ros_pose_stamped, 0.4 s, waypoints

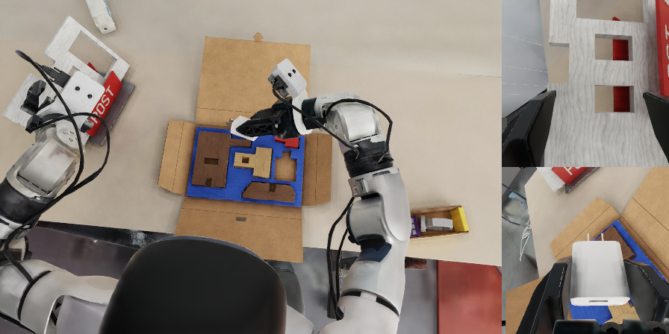R 331 32 107, -10 86 -49, 75 -26 -61, 40. L 313 362 124, 69 48 -54, -13 -65 -75, 66. Camera 83 -21 684, 29 6 -96, 19 -98 0
right_pose: {position: {x: 0.3313, y: 0.0318, z: 0.1066}, orientation: {x: -0.774, y: -0.384, z: -0.168, w: 0.474}}
right_gripper: {position: 0.0397}
left_pose: {position: {x: 0.3131, y: 0.3622, z: 0.1237}, orientation: {x: -0.851, y: 0.211, z: -0.317, w: 0.362}}
left_gripper: {position: 0.0665}

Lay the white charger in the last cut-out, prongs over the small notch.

right_pose: {position: {x: 0.3312, y: 0.0319, z: 0.1066}, orientation: {x: -0.774, y: -0.384, z: -0.167, w: 0.475}}
right_gripper: {position: 0.0299}
left_pose: {position: {x: 0.2936, y: 0.3809, z: 0.1324}, orientation: {x: -0.844, y: 0.205, z: -0.273, w: 0.413}}
left_gripper: {position: 0.0668}
